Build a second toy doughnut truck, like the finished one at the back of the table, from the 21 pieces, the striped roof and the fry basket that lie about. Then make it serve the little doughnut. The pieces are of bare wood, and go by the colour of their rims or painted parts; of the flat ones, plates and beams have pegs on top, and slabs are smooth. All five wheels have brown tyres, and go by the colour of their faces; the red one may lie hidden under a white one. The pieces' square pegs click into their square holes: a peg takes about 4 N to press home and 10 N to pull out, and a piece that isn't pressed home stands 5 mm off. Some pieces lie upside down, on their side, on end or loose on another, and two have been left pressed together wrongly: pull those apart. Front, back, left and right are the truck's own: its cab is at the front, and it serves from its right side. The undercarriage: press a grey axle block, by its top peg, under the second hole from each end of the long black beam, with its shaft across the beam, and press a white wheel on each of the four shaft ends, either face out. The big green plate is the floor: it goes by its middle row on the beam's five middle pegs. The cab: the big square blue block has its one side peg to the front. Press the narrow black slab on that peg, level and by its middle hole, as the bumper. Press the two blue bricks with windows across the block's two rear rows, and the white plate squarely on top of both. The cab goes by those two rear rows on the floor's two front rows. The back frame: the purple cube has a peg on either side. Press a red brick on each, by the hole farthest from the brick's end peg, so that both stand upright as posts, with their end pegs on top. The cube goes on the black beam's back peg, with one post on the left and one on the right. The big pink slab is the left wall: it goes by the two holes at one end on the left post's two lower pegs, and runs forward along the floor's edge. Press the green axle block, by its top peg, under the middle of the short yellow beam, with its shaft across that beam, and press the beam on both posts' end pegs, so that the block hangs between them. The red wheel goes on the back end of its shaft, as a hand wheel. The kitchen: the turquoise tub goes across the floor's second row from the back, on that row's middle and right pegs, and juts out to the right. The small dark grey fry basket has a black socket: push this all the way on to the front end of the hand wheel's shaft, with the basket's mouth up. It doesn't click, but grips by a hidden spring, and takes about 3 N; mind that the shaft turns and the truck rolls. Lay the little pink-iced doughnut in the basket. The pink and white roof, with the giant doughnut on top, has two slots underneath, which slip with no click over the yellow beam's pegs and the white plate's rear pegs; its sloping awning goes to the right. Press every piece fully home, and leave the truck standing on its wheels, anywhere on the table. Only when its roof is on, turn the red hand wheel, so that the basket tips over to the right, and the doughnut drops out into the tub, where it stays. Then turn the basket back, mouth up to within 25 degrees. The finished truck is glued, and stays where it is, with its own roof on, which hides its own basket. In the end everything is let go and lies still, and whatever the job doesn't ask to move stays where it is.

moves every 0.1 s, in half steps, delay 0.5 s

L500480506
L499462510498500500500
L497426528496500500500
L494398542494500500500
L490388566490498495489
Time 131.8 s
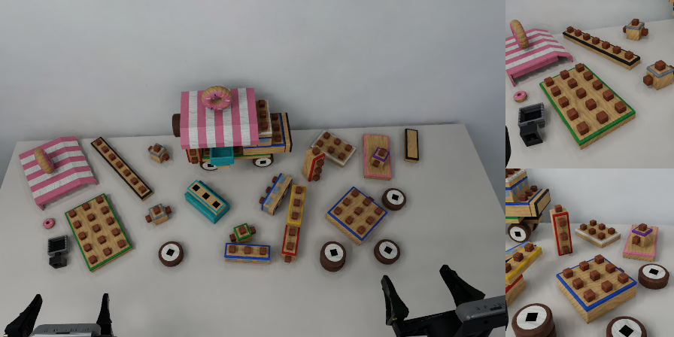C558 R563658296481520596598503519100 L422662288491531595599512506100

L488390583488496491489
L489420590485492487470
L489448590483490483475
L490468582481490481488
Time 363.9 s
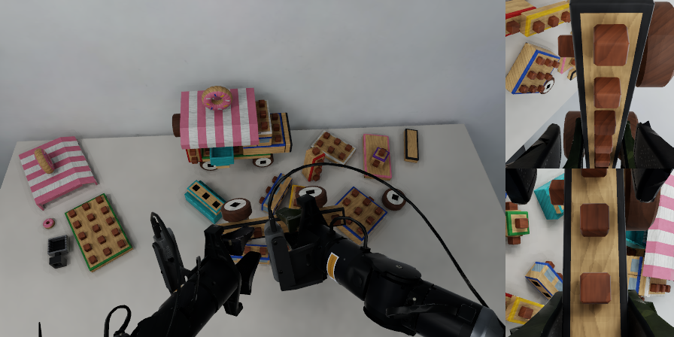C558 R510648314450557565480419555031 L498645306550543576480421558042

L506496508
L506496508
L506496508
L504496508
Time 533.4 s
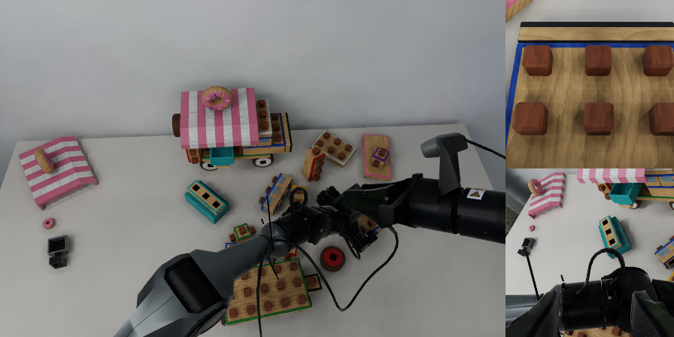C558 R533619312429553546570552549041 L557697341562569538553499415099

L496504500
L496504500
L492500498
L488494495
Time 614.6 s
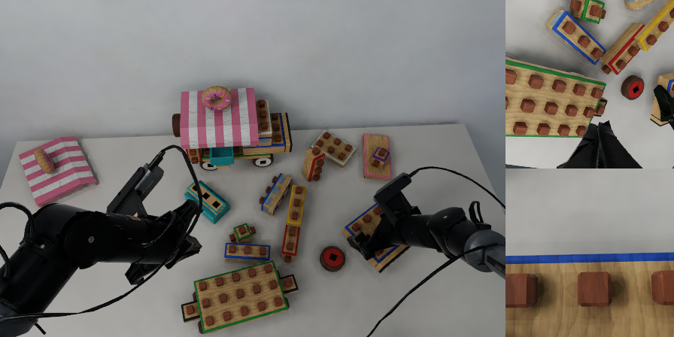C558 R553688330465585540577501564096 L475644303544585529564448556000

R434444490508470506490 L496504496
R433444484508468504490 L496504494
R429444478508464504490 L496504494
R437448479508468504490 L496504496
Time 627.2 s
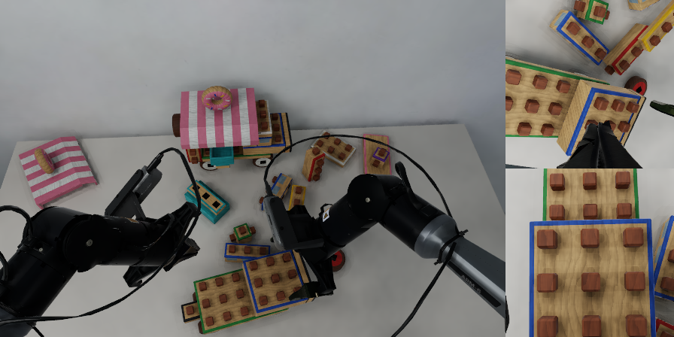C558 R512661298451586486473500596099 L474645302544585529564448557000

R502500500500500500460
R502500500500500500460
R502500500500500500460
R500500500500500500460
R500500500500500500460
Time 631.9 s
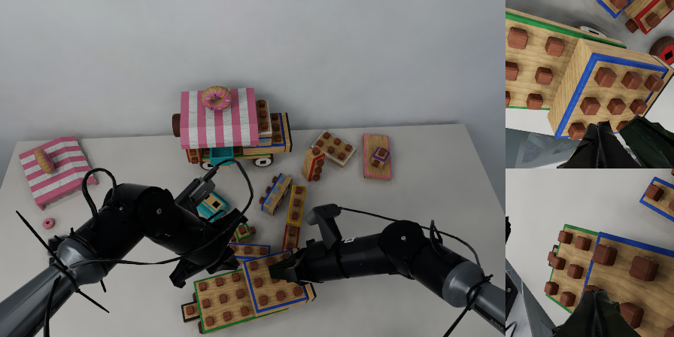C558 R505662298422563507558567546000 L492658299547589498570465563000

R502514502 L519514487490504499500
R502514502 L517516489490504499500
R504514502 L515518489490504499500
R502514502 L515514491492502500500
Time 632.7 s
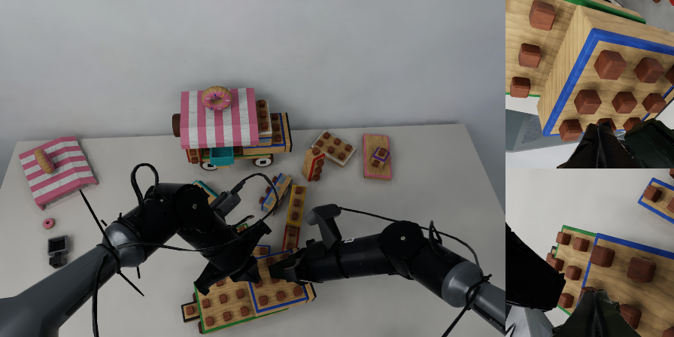C558 R505662298422563508559567546000 L499665295546587485572473564000

R502512502 L506508494
R502508500 L506508494
R500504500 L506508494
L506508494
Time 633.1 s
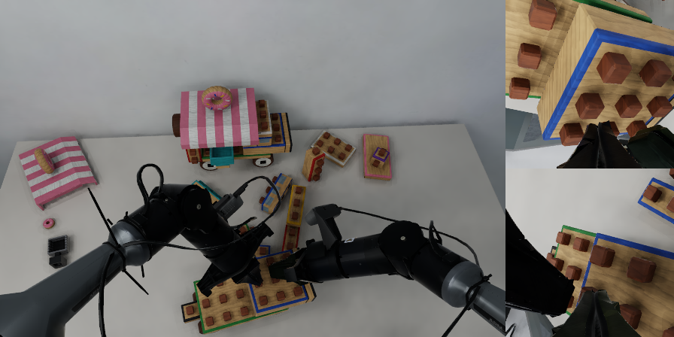C558 R505662298423563508559567546000 L500666295546587483572474564000

L506508494
L504506494
L502502496
hold
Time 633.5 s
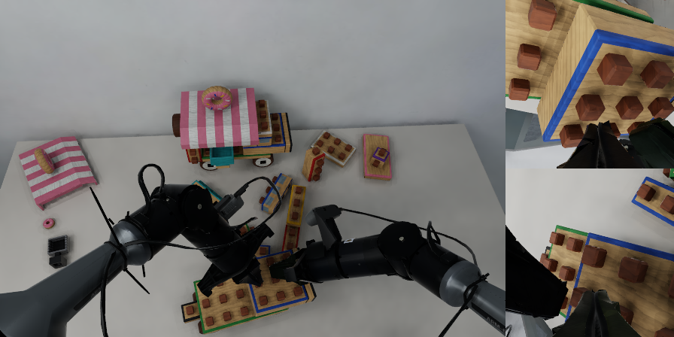C558 R505664298423563508560566545000 L500666294546587483572475564000

hold
hold
R502506500498498508500 L502504498498500508500
R504510500495498514500 L506506498495500516500
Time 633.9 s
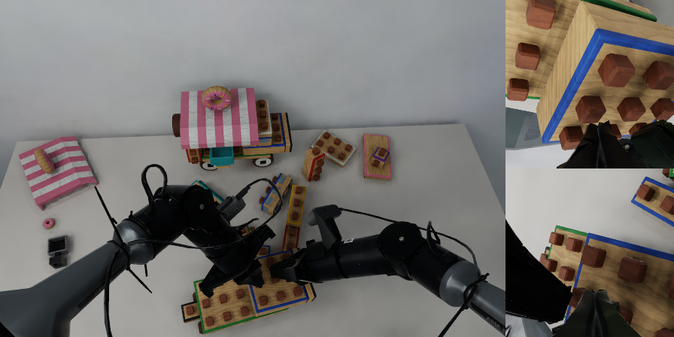C558 R505664299423564508560566545000 L501667294546587482573475564000

R504510498495498514500 L506508498497500514500
R500506494495498510500 L500506500497500510500
R502512492496498502500 L492512498498500508500
R506522492496498496500 L488520497496500508500
R517538489495500490500 L480534491493502512500
R525552487495500486500 L473548487491502518500
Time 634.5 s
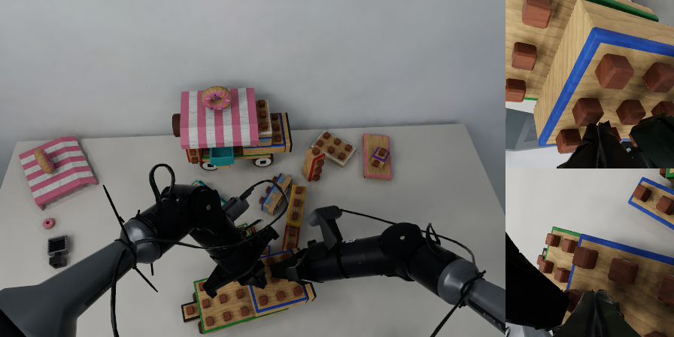C558 R506666299421560508557569544000 L502668294542589481574479564000

R523548485495500486500 L473548487491502518500
R529560484493500482500 L467556482489502519500
R535570480491498477500 L461566478487502521500
R539574480491500476500 L459572476485504523500
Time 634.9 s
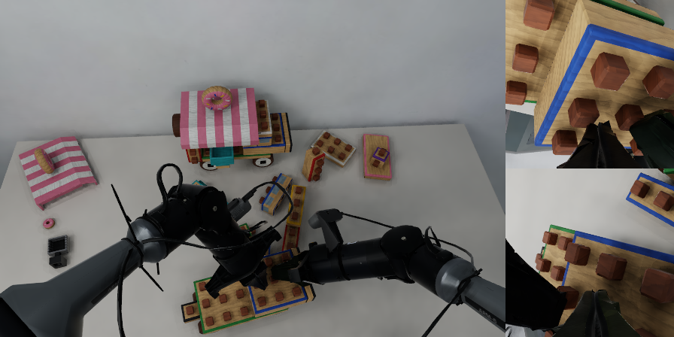C558 R506668299421560508557569544000 L502669294541589480574480564000

R539576480491500476500 L457572476485504523500
R541580478491500474500 L455576474485504525500
R543582476491498474500 L451578473485504527500
R542578470491496476500 L449582471482504529500
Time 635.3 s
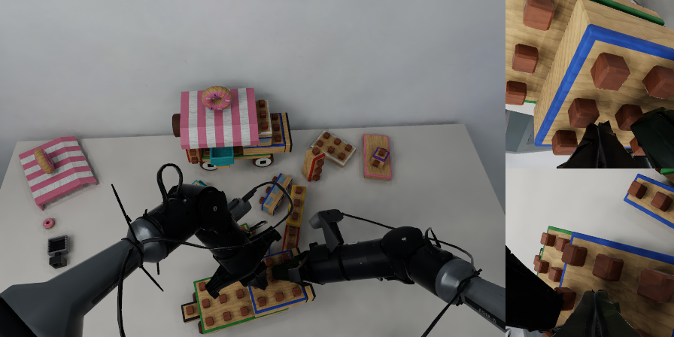C558 R507668299420560508557570543000 L502669294541589480574480564000

R544582468491496474500 L445586471482504529500
R544582468491496474500 L445584471482506529500
R546586468490496471500 L444586469482506529500
R550590467490496469500 L442588467480506531500
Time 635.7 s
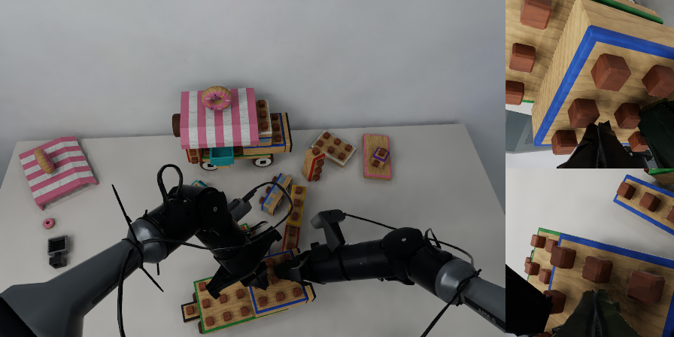C558 R507669300422562510559568543000 L502669294542589480573480565000

R550590467490496471500 L442588467480506531500
R548588467490496471500 L442586467482506531500
R548588467490496471500 L442586467482506531500
R548588467490496471500 L442586467480506531500
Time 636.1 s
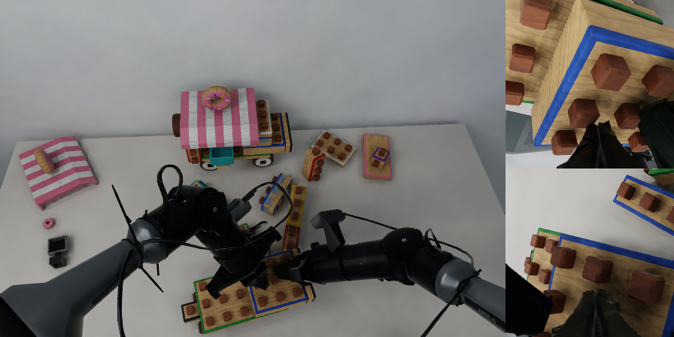C558 R507669300422561510559568543000 L502669294542589481573479565000

R548588467490496471500 L442586467480506531500
R548588467490496471500 L442586467480506531500
R548588467490496471500 L442586467480506531500
R548588467490496471500 L442586467480506531500
R548588467490496471500 L442586467480506531500
R548588467490496471500 L442586467480506531500
R548588467490496471500 L442586467480506531500
R548588467490496471500 L442586467480506531500
R525548475493496484500 L461552480489504521500
R503508484496494498500 L480518493495502510500
R493486488498494504500 L490502499498500506500
R483470489497492512500 L500488504500500500500
R487466489498492508500 L496484502
R493464490498492506500 L494480502
R495462490498494504500 L494474502
R496460492 L494470502
R496466496 L494474504
R496472496 L494478504
R496478496 L494482504
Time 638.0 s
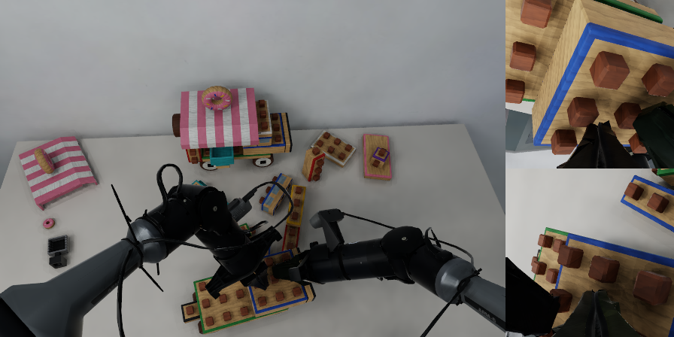C558 R507667299421560508557570543000 L502668294541589480574480564000

R496482494 L494486502
R496484494 L494488504
R496484496 L494488504
R496484496 L494488504
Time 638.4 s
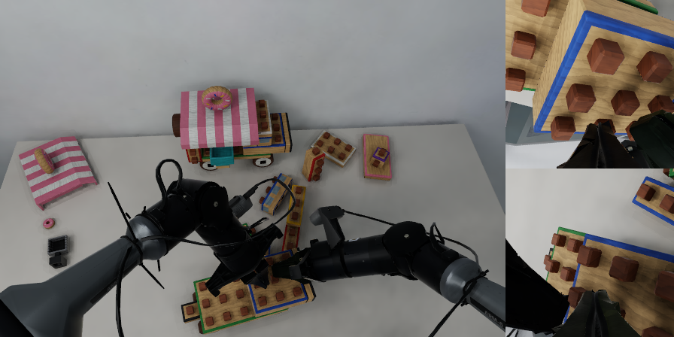C558 R506664299420560507557570543000 L502666294541589479574481564000

R496484494 L494488504
R496484496 L494488504
R496484494 L494488502
R496484494 L496490502
R496484494 L498494500
R496484494
R496484496
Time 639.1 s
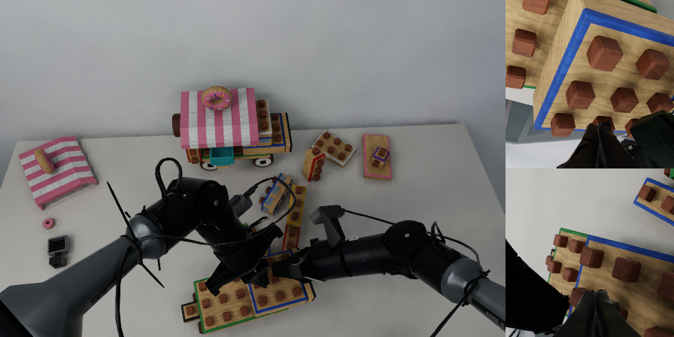C558 R506663299420560507557570543000 L502665294540589479574482564000

R498488496
R498494498
R500496498
R500496500
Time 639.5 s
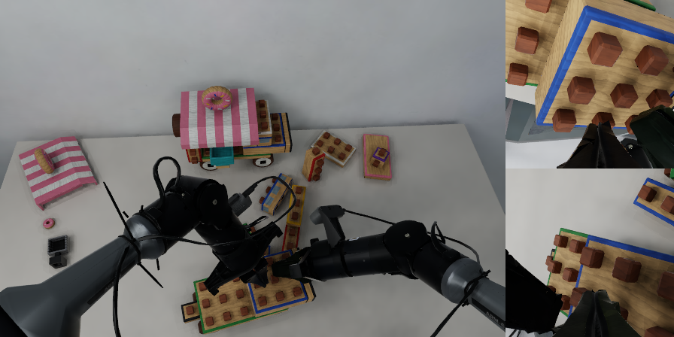C558 R506663299420560507556571543000 L502665294540589479574481564000

R500496500
R500496500
R500496500
R500496500
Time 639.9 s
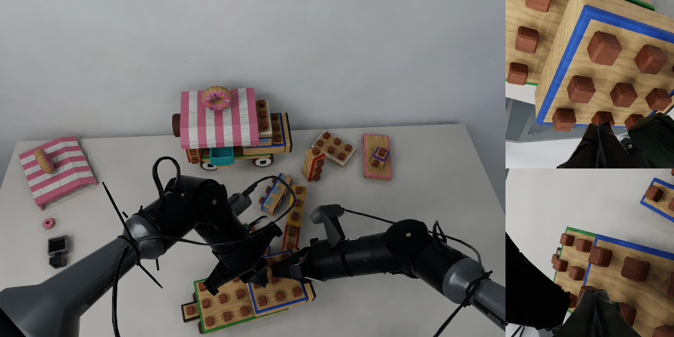C558 R506662298420559506555571544000 L502664294540589480574481564000

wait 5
R504492500 L498500498498502494500
R510484499 L496500496495502488500
R526462503506502498500 L496500496491502476500
R540444506512502497500 L498500494490502465500
R553438511523506491500 L500506496494500468500
R559442513529508490500 L504514500497498472500
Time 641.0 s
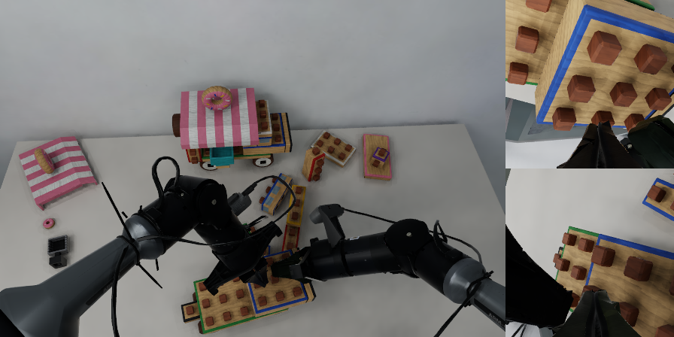C558 R506661298419559506555571544000 L502664294541589480574481565000

R555454513529510488500 L506518502501498484500
R550462511525508489500 L506518504501498490500
R536474508519508491500 L506514504
R528482505514506493500 L504510504
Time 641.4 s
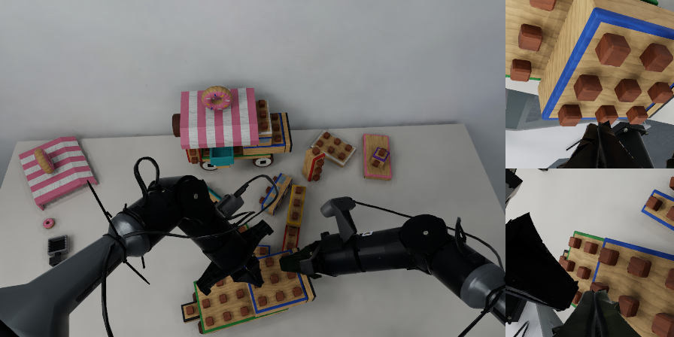C558 R512653300420559511557567548000 L500664293552581475571475565000

R508498500500502496500 L504510502
R494510498490498497500 L504510502
R477524489474492495500 L504510502
R465536480464488492500 L504510502
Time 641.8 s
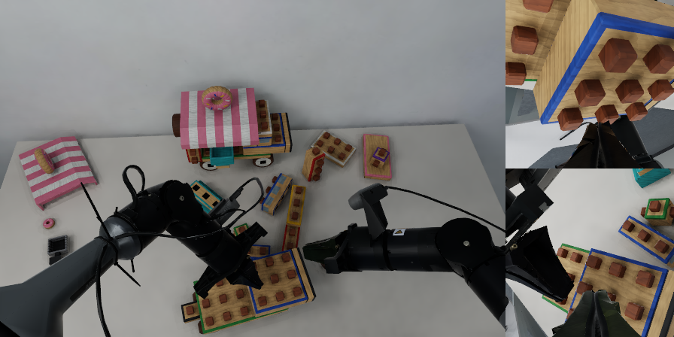C558 R520646301425561524562556555000 L500665293558578475569470566000

R459546472457484488500 L504510502
R460550468455484486500 L504510502
R462552466455486484500 L504510502
R464552464457486482500 L502508500
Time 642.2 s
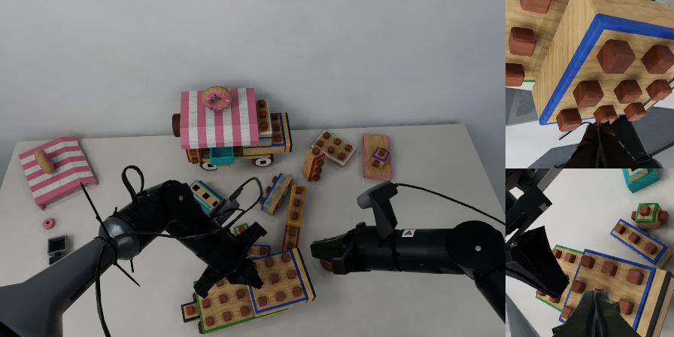C558 R520645301426563523563555554000 L500665293558577475569469566000

R475538475471490486500 L500506500
R479534477475492487500 L500504498
R481532477477492487500
R481532477477492485500
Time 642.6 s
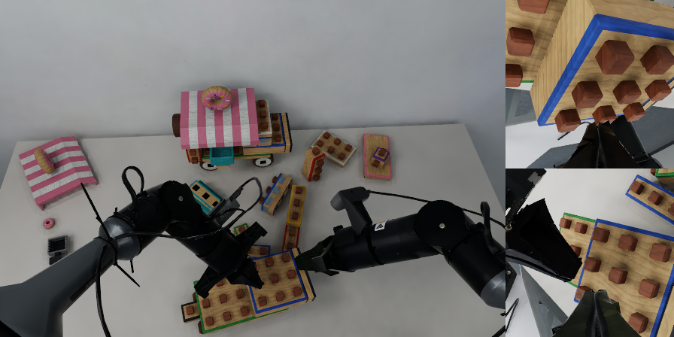C558 R514652296429571500563563545000 L501666293559577475568469566000

R487526481483494489500
R491524487486496491500
R493524490490498493500
R492524492492498496500
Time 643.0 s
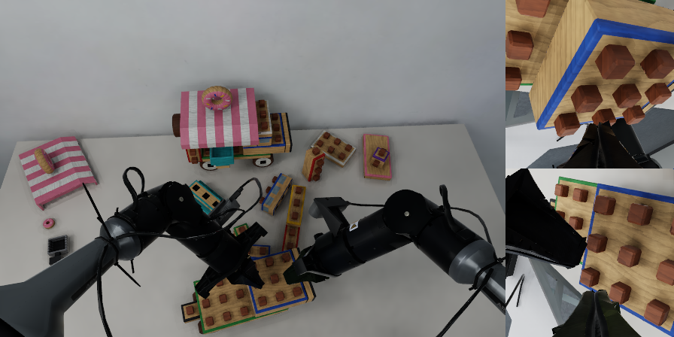C558 R510657293435575485566565538000 L501666293559577475568469566000

R492524492492498496500
R492522492494498496500
R494524494
R496524496
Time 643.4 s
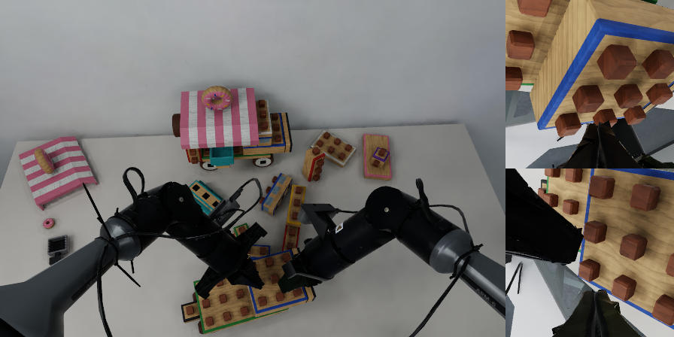C558 R509660291439577478569564534000 L501666293559577475568469566000

R496522498
R496520498
R496516500
R496516500
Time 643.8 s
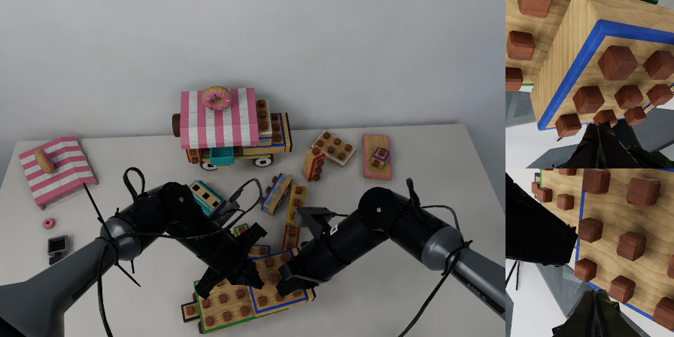C558 R508662290441577475569564533000 L501666293559577475568469566000

R496514498
R496514500
R496514498
R496514498
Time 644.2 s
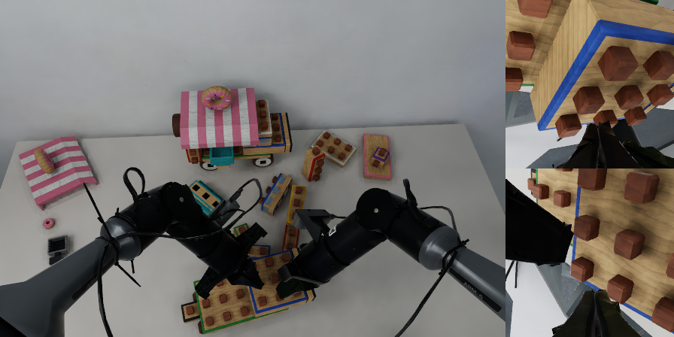C558 R508663289441577474569564533000 L501666293559577475568469566000

R496514500
R496514500
R496514500
R496514500
R496514500
R498512500
R498506498
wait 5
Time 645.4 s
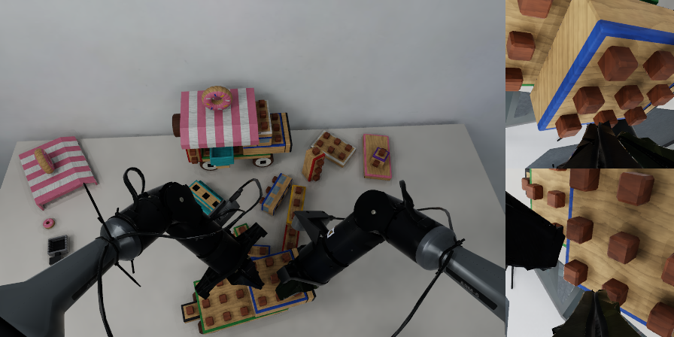C558 R508665290442577475570563533000 L501666293559577475568469566000

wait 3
R500504500 L500504502
R498510498500500502500 L502510504502500500500
R498512498 L502512504
R500512500 L502512502
R504518500500498498500 L496520500500500504500
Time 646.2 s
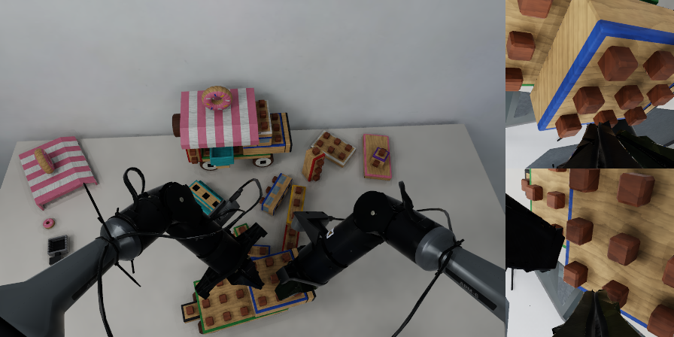C558 R508665289442577474570564533000 L501666293559577475568469566000

R508526498498498496500 L492528498498500506500
R518538495499500490500 L482544493495502512500
R526552491497500486500 L473560487493502516500
R526550491495500486500 L475558489493502516500
R531558490495498482500 L469568486491502520500
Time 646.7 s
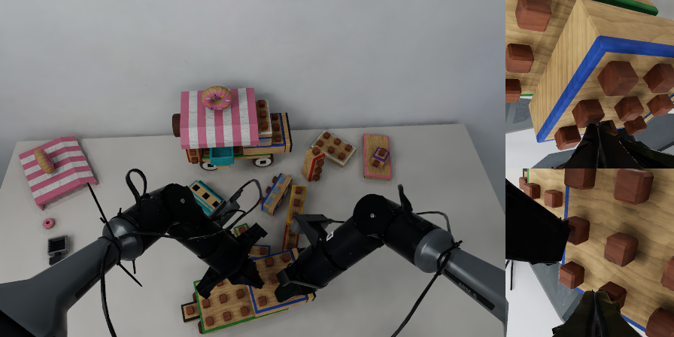C558 R508667289441577475569564533000 L501668294559577476568469566000

R535566490495498480500 L465578486491504522500
R539570488493498478500 L459584484491504524500
R539572488493498478500 L459586482491504526500
R541574488495498476500 L457588482491504526500
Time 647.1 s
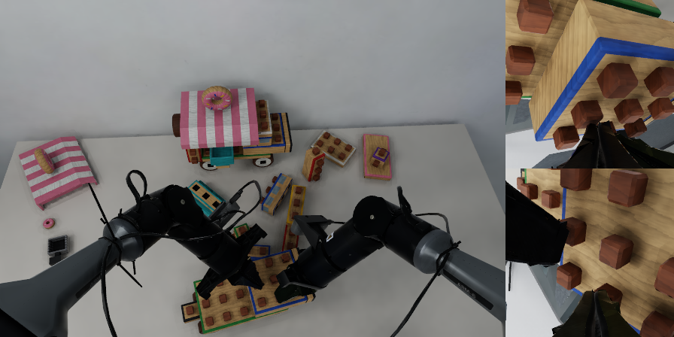C558 R508667289441576475569564534000 L501669294559577476568469566000

R545576486495498476500 L453590479491504528500
R547580486493498476500 L451596479491504528500
R549582485493498474500 L449598477490504530500
R547580482493496474500 L449596477490506530500
R500500500500500500500 L500500500500500500500
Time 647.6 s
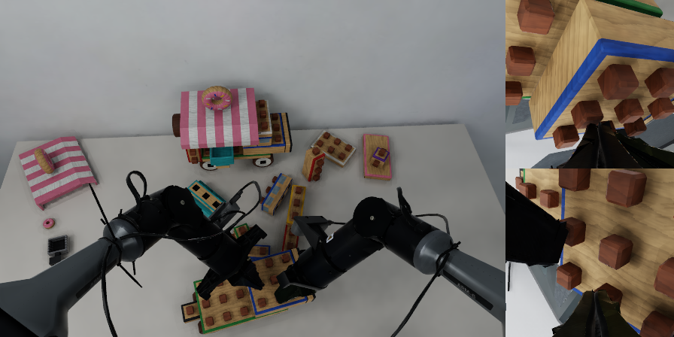C558 R508668289441576475569564534000 L501669293559577476568469567000

R500500500500500500500
R506510498 L494514498
R508512498 L490520495498502506500
R508504498 L490512495498502506500
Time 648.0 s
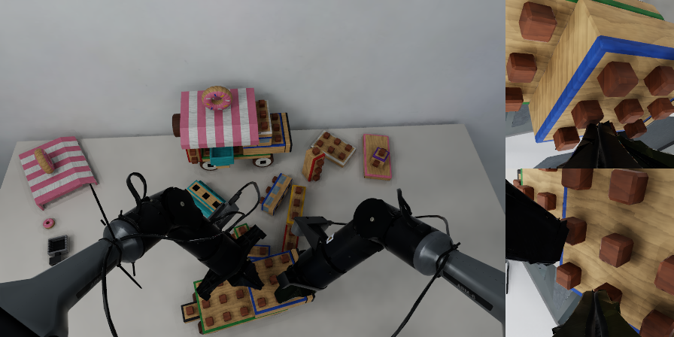C558 R508668289440577476569564534000 L501670294559577477567468567000

R508496498 L490504495498502506500
R508486498 L490494495496502506500
R508478500 L492486498498500506500
R506472498 L492482496498502506500
R502470498 L496476496
R502476498 L498478498
R502484498 L498482498
R502488496 L498484498
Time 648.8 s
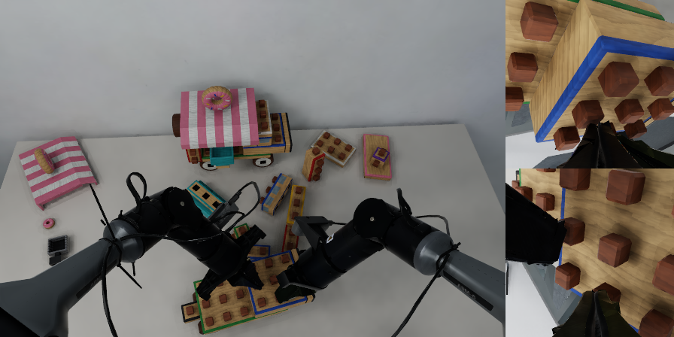C558 R509668289442578476570563533000 L500670294558578476567470568000

R502490496 L498486498
R502490498 L498486498
R504490498 L498486498
R504490498 L498486498
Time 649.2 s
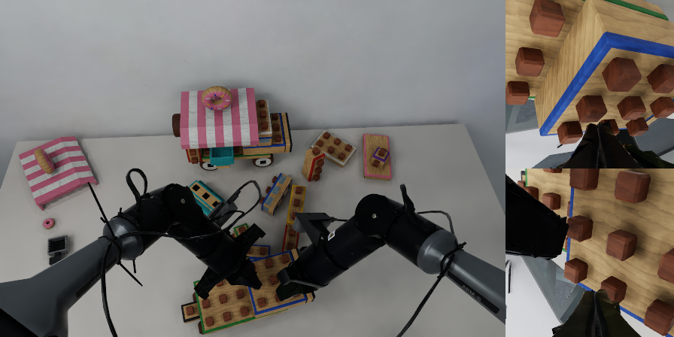C558 R508665289442578476570563533000 L500669294557578475568472568000

R504490498 L498484498
R502490498 L498486500
R502490498 L500490500
R502492498 L500494500
R502494498 L500494500
R502494498 L500494500
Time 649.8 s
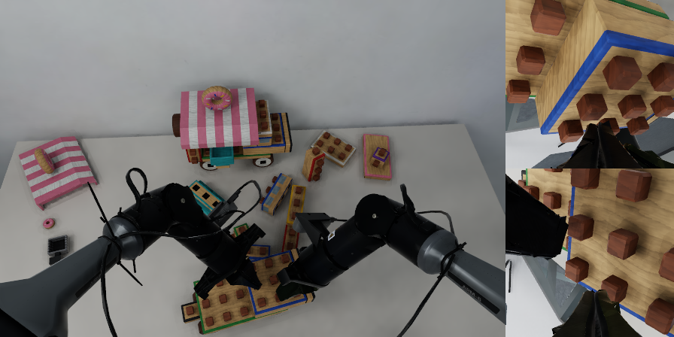C558 R508665289442578476570563533000 L500668293557578475568472568000

R502494498 L500494500
R502494498 L500496500
R502494498 L500496500
R502494500 L500496498
L500496500
L500496500
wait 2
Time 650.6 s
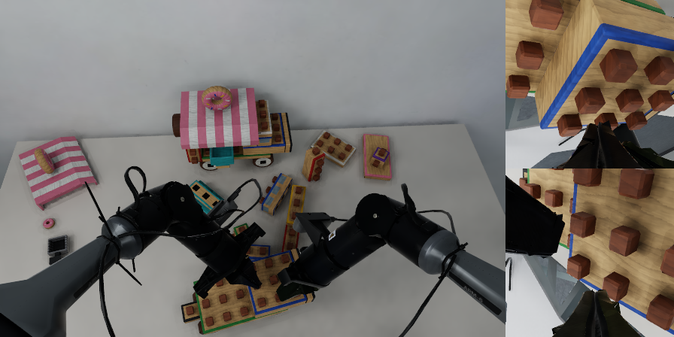C558 R509665289442578476570563534000 L500668294557578475568472567000

hold
hold
hold
hold
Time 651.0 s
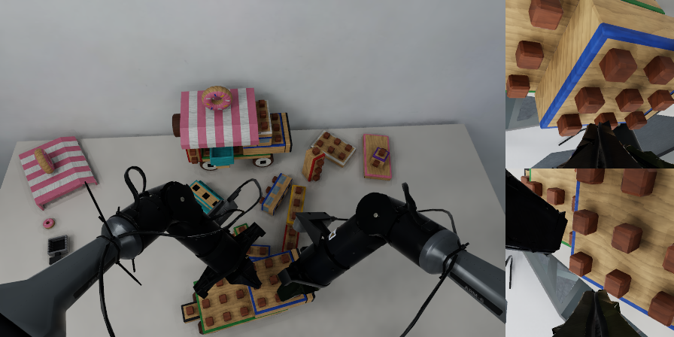C558 R509664289442578475570563534000 L500667294557579475568472567000

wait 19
R502492500
R506484502
R513466511504502500500
R523452519508506500500
R530450530516510501500 L496488502
R534454534522514501500 L492478504
R532464534522514501500 L491476522514506503515
R528470532520512501500 L490482538526514505515
R521478527518510501500 L491492554538518508525
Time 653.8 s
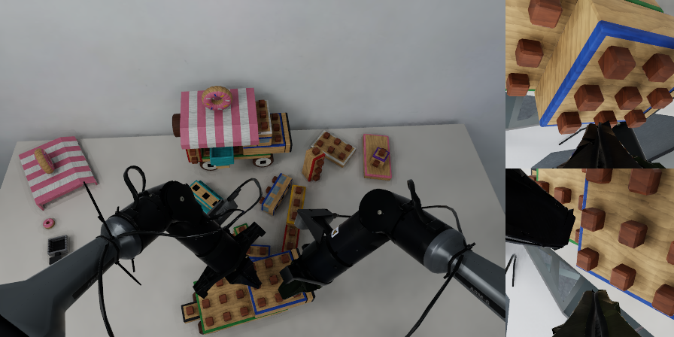C558 R510659290442578477570562535000 L500667294557579475568472567000

R517484523514510501500 L493498560542522510515
R509490517510508501500 L495502564544522510522
R505496514506506500500 L500504566544522510515
R503500512 L502504568543522512513
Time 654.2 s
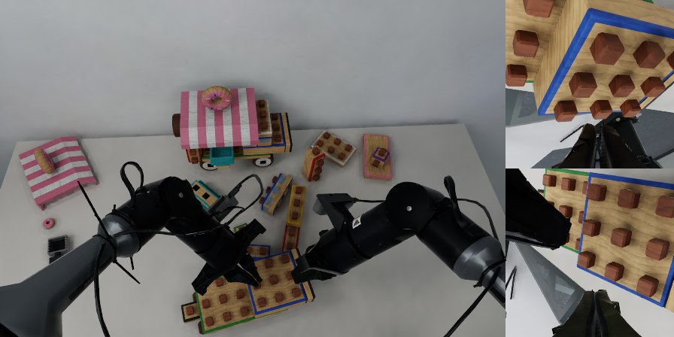C558 R515652294440579489572559538000 L499663296555580478571469563014

R501502512 L504504570543524512507
R501502512 L504504572543524512500
R501502512 L504506574543524512500
R501502512 L504514574543524514500
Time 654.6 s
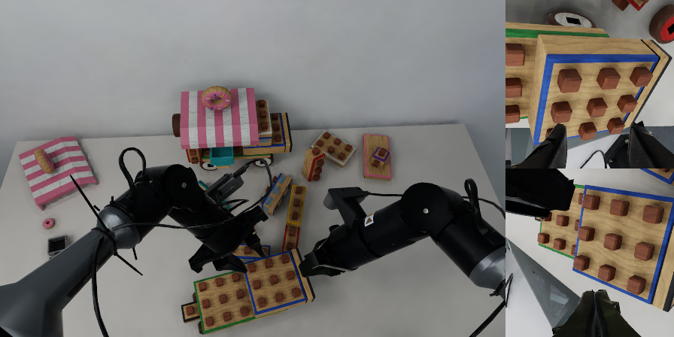C558 R517650295440580494572557539000 L498661305548587492581459543043

R501502512 L504520574543524516500
R501502510 L506532574541524518500
R502502506 L506538574541524520500
L508548573539526522500
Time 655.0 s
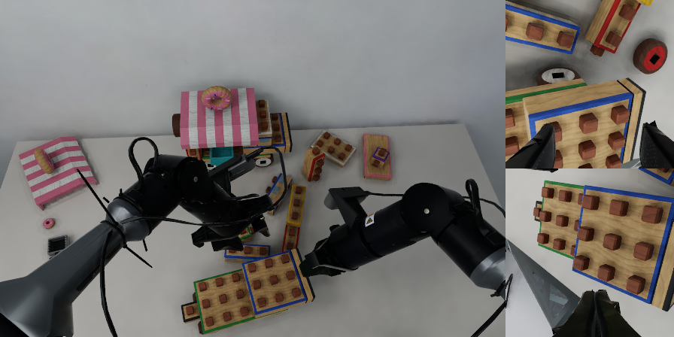C558 R517650295440580494572557539000 L498661314543590504587457525048

L508554571539528522500
L510560567537530522500
L511564563537532522500
L513566555535532522500
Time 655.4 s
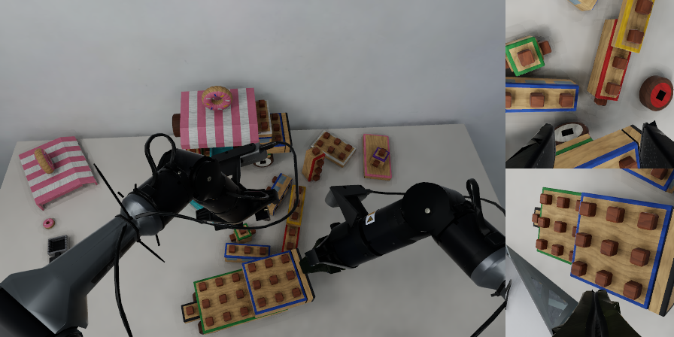C558 R517650296440580496573557538000 L498664325536592518593463504048

L513566549533534522500
L510550531521524515500
L511546525519524515500
L511544523519522513500
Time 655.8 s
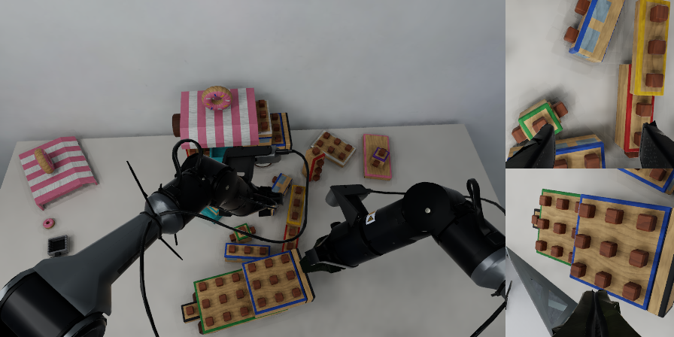C558 R517650297440580497573557538000 L499673336529590532595477481048

L511544521517522513500
L511542517513518511500
L509538515510516509500
L509534513508512506500
